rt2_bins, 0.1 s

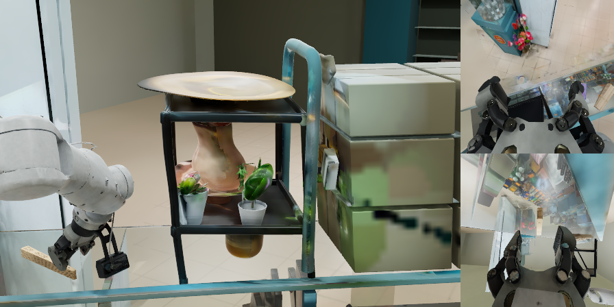R 315 -481 48, 39 41 -82, -73 68 -1, 68. L 555 329 422, 78 -24 -57, -30 -95 -1, 120. Camera -890 -759 622, 96 -7 -27, -8 -100 -1

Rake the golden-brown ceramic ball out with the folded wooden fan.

0 128 128 126 129 127 129 170 128 128 128 128 128 128 0
